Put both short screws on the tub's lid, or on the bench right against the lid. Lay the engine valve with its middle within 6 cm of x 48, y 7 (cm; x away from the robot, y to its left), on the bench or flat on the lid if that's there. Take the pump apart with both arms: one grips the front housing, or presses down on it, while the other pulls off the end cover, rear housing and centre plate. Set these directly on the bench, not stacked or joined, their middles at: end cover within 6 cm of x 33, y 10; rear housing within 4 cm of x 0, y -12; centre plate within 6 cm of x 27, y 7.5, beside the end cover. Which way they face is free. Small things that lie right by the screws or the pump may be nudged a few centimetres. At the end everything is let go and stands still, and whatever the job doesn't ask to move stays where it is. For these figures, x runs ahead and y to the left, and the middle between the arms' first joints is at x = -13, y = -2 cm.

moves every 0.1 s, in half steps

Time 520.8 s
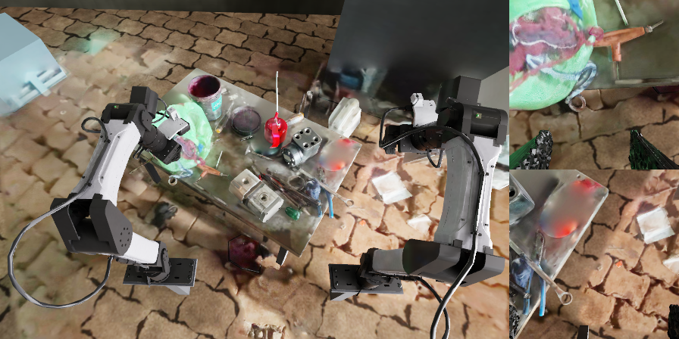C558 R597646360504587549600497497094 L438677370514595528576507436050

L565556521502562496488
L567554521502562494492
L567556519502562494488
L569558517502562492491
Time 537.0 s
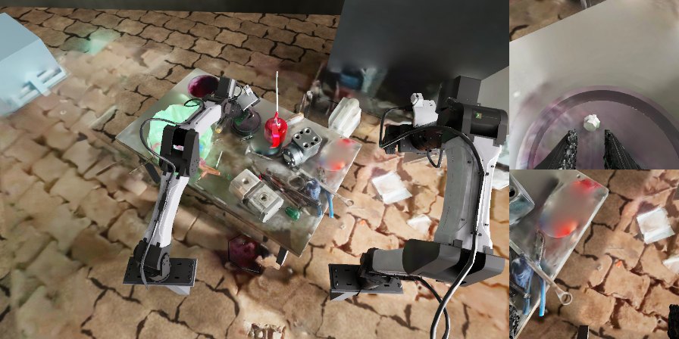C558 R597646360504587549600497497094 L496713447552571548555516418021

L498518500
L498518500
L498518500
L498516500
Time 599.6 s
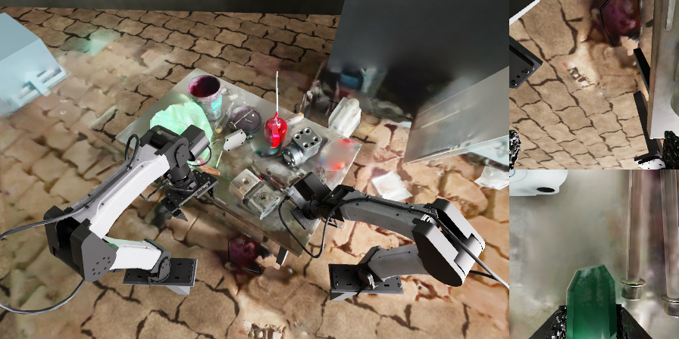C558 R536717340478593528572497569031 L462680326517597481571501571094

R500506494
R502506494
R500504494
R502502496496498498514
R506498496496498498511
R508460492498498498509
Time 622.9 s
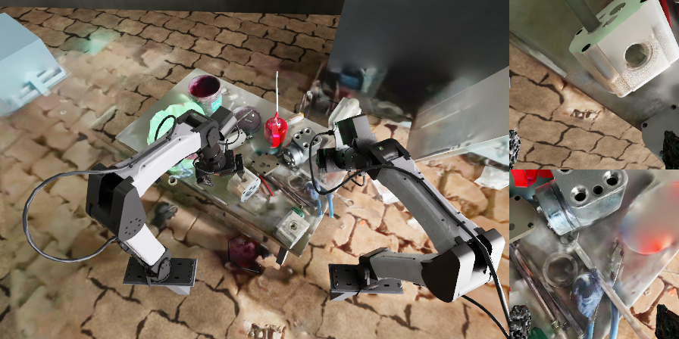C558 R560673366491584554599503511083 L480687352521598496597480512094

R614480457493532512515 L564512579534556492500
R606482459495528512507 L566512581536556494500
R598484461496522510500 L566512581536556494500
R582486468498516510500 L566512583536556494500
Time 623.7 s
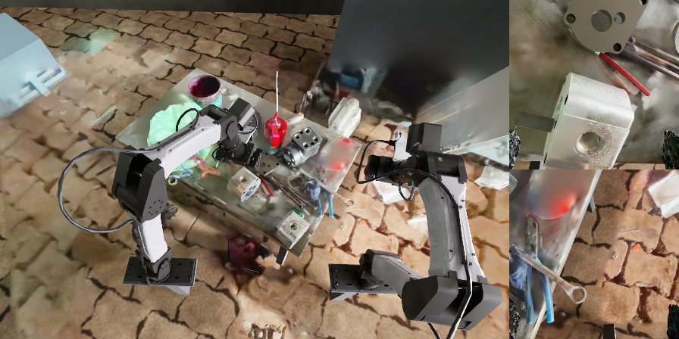C558 R593671351505588547598506479093 L493692371525596510589481459094

R514476511512496507500 L572516582538556498500
R501474518514494505500 L572518578538554500500
R495472522516494505500 L571518571538552500500
R493472526516494505500 L565520563534546500500
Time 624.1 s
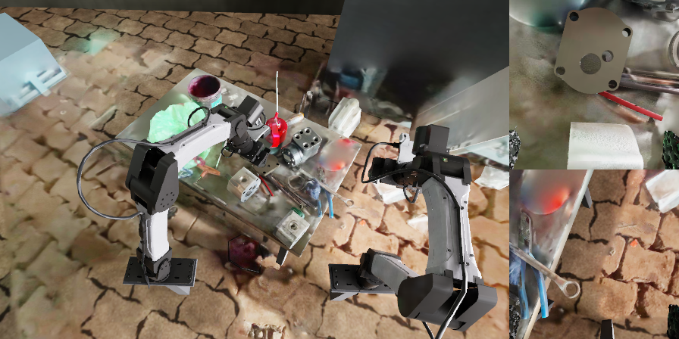C558 R595671350504589545598506479093 L499696379526595517577490438094

R493472526516496505500 L561520557532542500500
R495472526516496505500 L558516551528536497500
R495470528516496505500 L554516545526530497500
R497472526516496503500 L548510540522524497500
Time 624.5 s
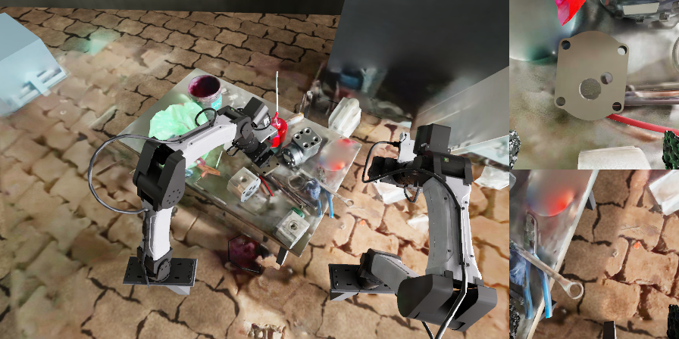C558 R594670351502588547598508480093 L503699384527594521567497426094

R499480522514498501500 L544508536520518495500
R501488518510498500500 L539506530516514495500
R501494512 L535504528512510495500
R502496506 L531506522510508496500
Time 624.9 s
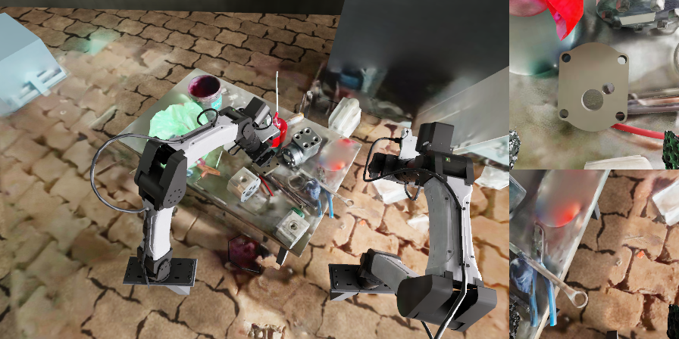C558 R594668353501586551598510481093 L504699385528593523564500423094

L531506522508506496500
L531506520508506494500
L531506520508506494500
L525504515506504496500
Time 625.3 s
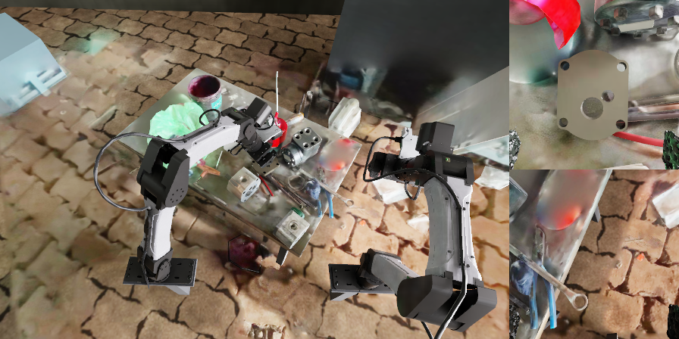C558 R594668353501585552598510482093 L506700386529593524562500422094

L517500513506504496500
L510496508
L504496504
hold
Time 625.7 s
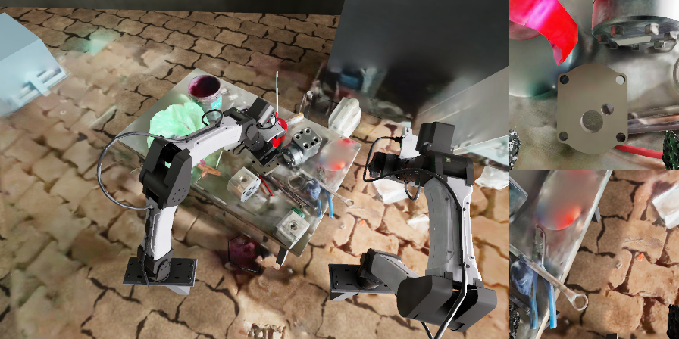C558 R594668353501585552598510482093 L508700388531591526561502421094

hold
L496500498
L496500498
L496500498
L496500498
L496500498
L496500498
L496500498
L496500498
L496500498
L496500498
L496500496
L498500496
L498500496
L506528504498496500500
L515556511
L521576515498494498500
L521576515498494498500
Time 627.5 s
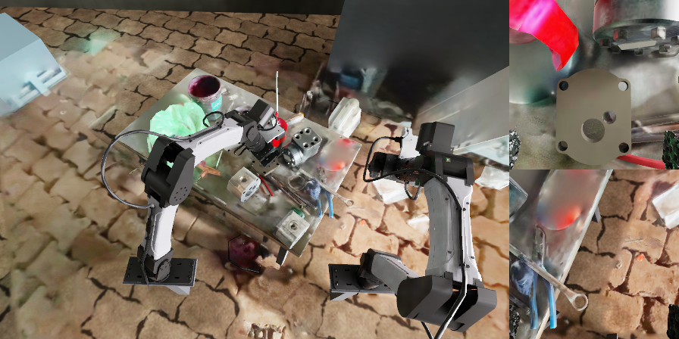C558 R594668353501585552598510482093 L509704389532591526561502421094

L516578509498494498500
L514564507500494498500
L514558507500494498500
L514556507
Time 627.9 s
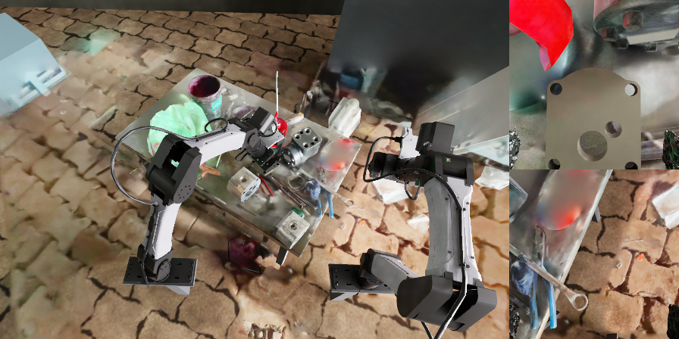C558 R594668353501585552598510482093 L510711390532591526562501421094

L510550502
L508548500
L508544500
L508544500
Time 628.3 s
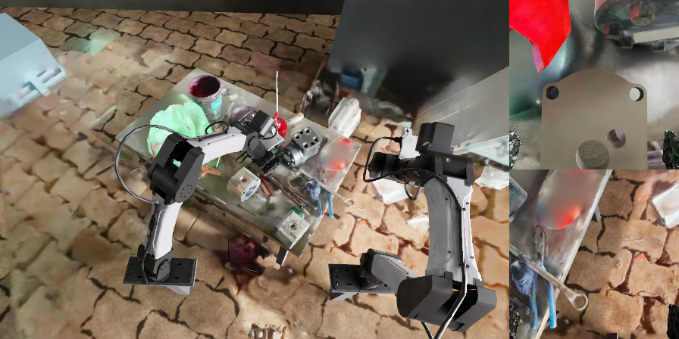C558 R594668353501585552598510482093 L510714390532591527562501422094

L508544500
L506546498
L506546498
L506542496
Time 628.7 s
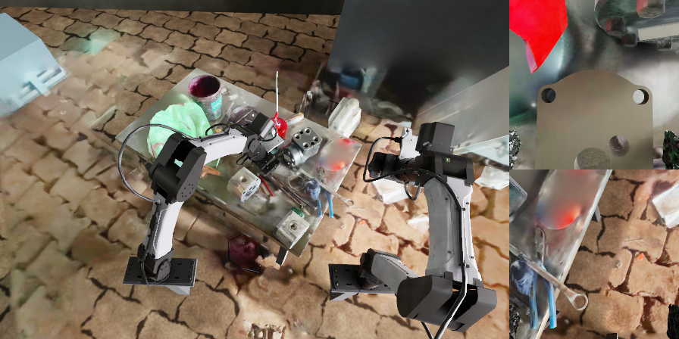C558 R594668353501585552598510482093 L510717390532591527562501422094

L506536498
L506530498
L506528498
L504528496
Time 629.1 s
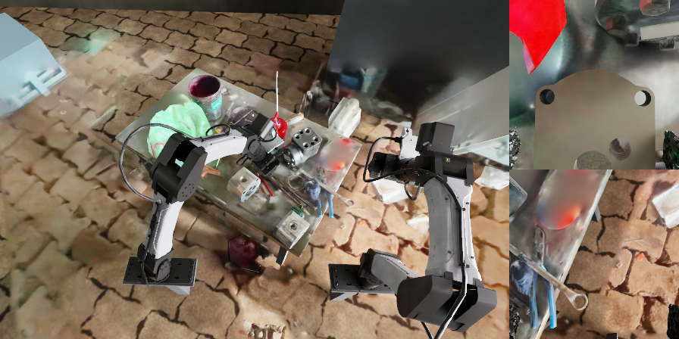C558 R594668353501585552598510482093 L511718391532591527562501422094

L504530496
L504526496
L502518496
L500506500
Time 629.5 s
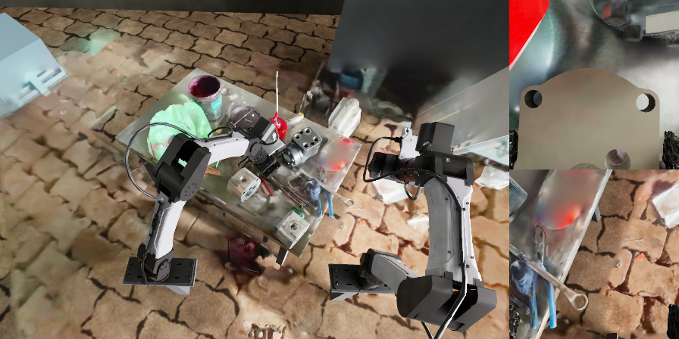C558 R594668353501585552598510482093 L511721390531591526563501423094

hold
hold
hold
hold
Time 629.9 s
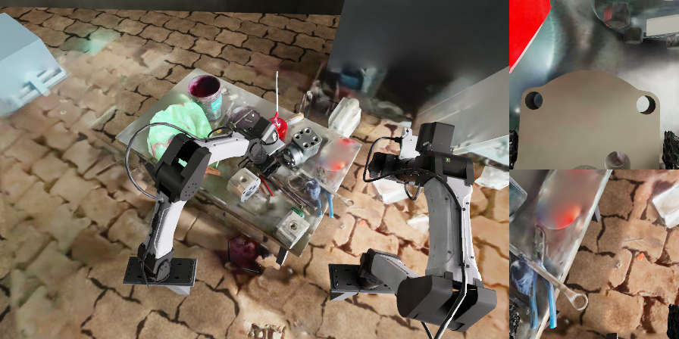C558 R594668353501585552598510482093 L511721390531591527564501423094

L498500500500500500460
L498500500500500500460
L498500498498502500460
L496500498498502500460
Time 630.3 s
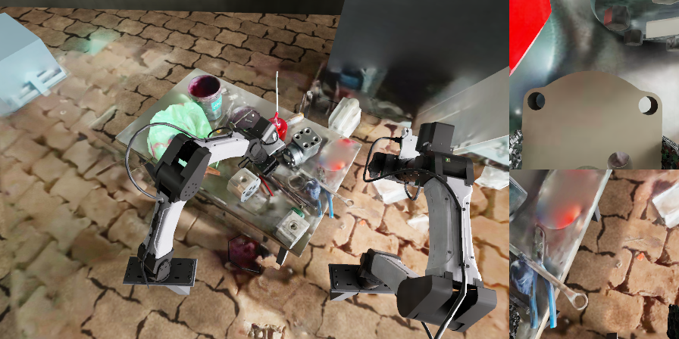C558 R594668353501585552598510482093 L512721390532591527564501423079

L496500498498502500460
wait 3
L500500496
L500500496
L500500496
L500500496
L500500496
L500500496
L500500496
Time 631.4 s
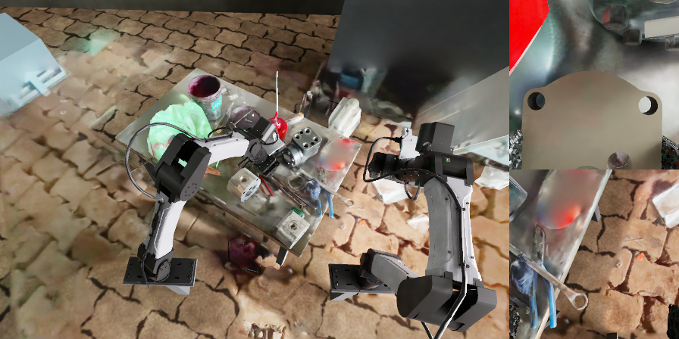C558 R594668353501585552598510482093 L512721390532591527563501422079

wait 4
L511466513508498492490
L525430527517498485490
L525414529519498483490
L525396531521498481490
L519384531521498483490
L511374531521498483490
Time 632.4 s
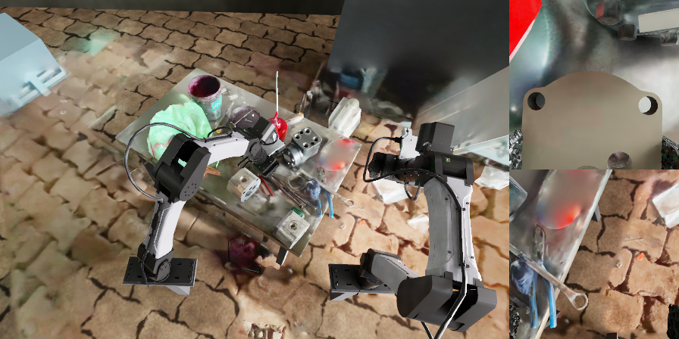C558 R594668353501585552598510482093 L511721389532592525562499422079

L504364536523498483490
L500356546527498481490
L507358554531498479490
L517362557533496478490
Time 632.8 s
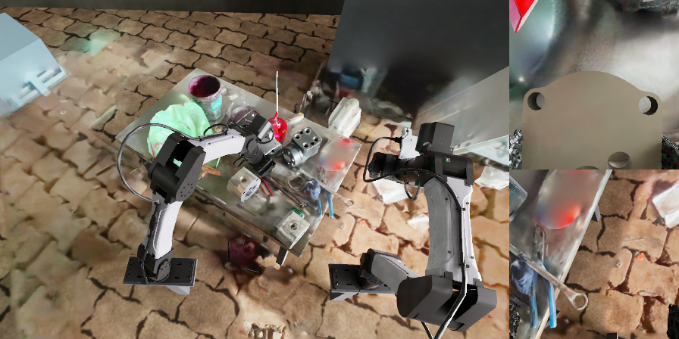C558 R594668353501585552598510482093 L507718387530593521563497422079

L529370557535498478490
L533374556535498478490
L535374558535498478490
L535374558535498476490
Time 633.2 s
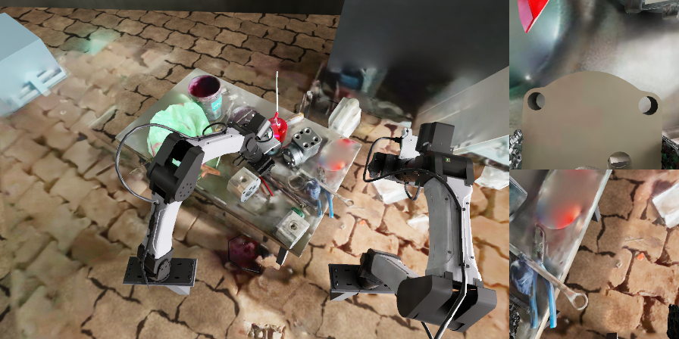C558 R594668353501585552598510482093 L507716388531593522563497422079

L533380556535498478490
L526400543529498481490
L518436533523498487490
L509474522512498493490
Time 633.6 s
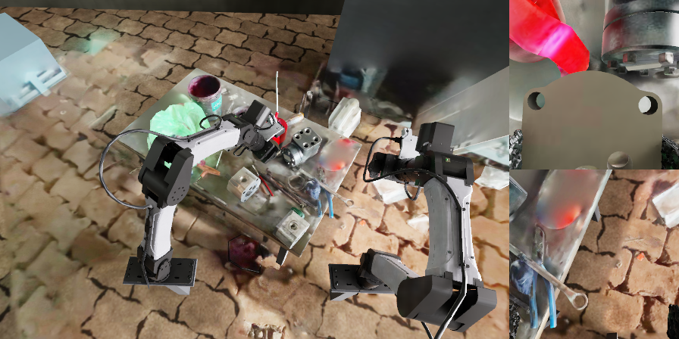C558 R594668353501585552598510482093 L511701393539586533563501422079

L502504510
L498514504
L496516504
L496516502
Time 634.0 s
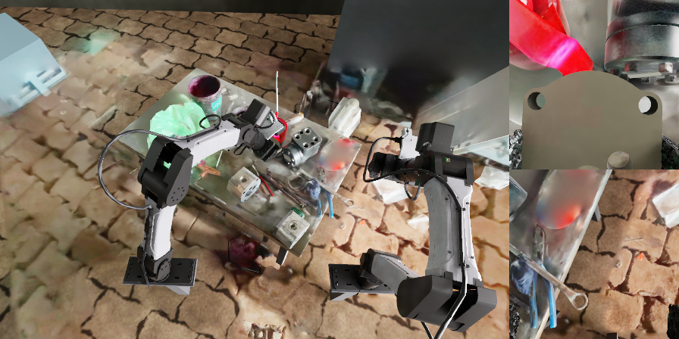C558 R594668353501585552598510482093 L512700394540585535563502422079

L496516500
L496516498
L496518498
L496518496
L496518496
L470518493494484504490
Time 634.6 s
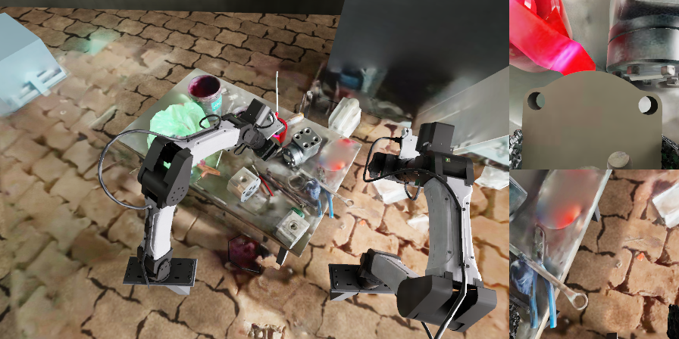C558 R594668353501585552598510482093 L512701395540585536563503423079

L444516491492468504490
L424512492490454504490
L418490498494446502490
L428462505500442496490
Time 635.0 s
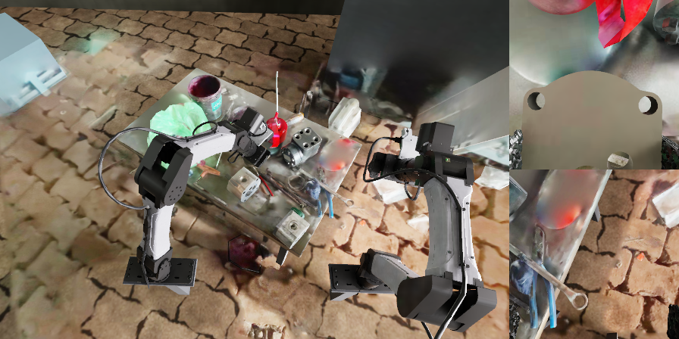C558 R594668353501585552598510482093 L500710393528589535577501436079

L436454507502440494490
L444460505500440494490
L446476503498440498490
L444490497496440500490
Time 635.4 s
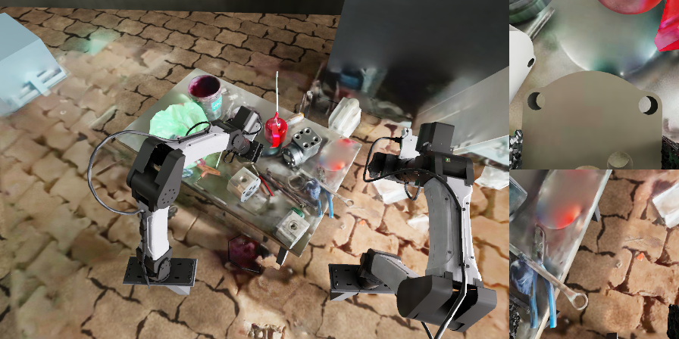C558 R594668353501585552598510482093 L494707395520589542591499458079

L442498491494438502490
L443500485492438504490
L445500485492436504490
L449506482490436506490
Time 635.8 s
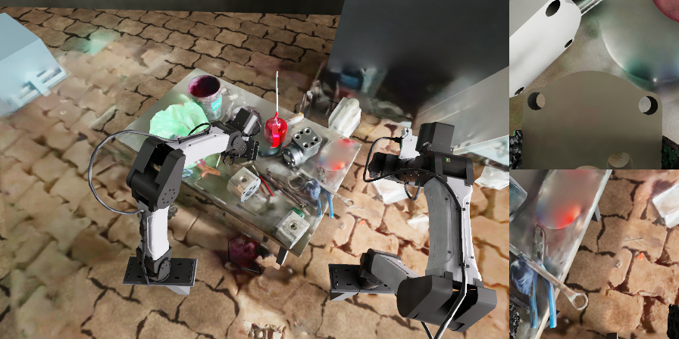C558 R594668353501585552598510482093 L488709395510590543599497484079

L453512480488438507490
L461510480490452508490
L467512482490456510490
L473516485490458510490
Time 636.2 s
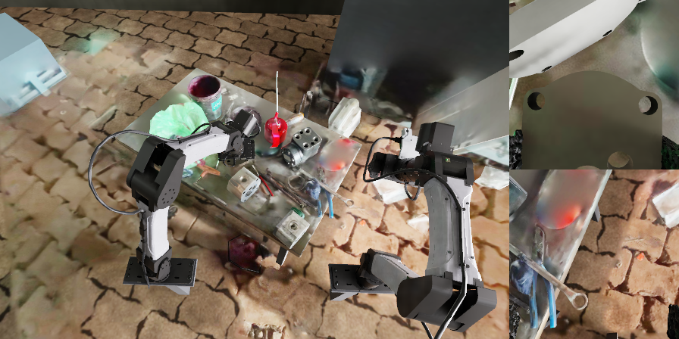C558 R594668353501585552598510482093 L484710394501591542600496506079

L473518485489458512490
L477520483489458514490
L479518479489460514490
L479518477489460514490
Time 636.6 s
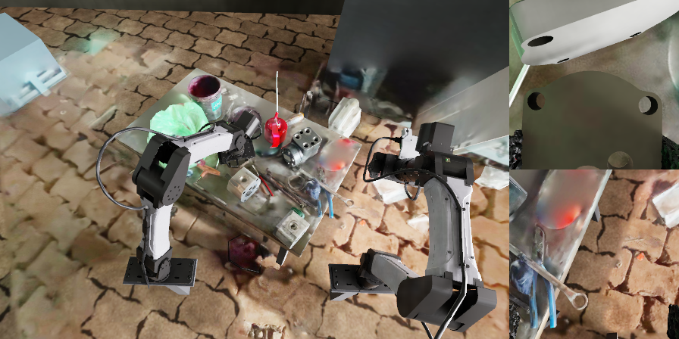C558 R594668353501585552598510482093 L483713394495592539597495524079

L481512477489468514490
L481508479491478516490
L481504481491486516490
L481502483493492516490
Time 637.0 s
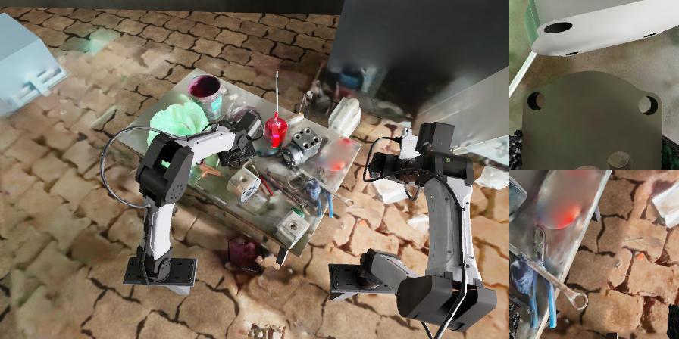C558 R594668353501585552598510482093 L482714393492593537594495533079

L483502483493494518490
L483502483493496518490
L483502483493496516490
L483504481491498512490
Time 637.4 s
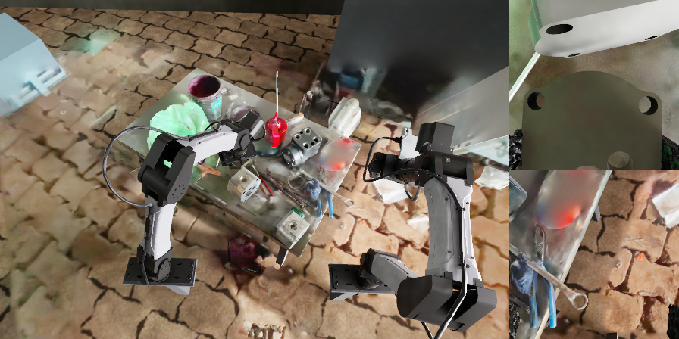C558 R594668353501585552598510482093 L482713393488592537594498535079

L483506481492498510490
L487506487494500508490
L492504492496500504490
L496502496
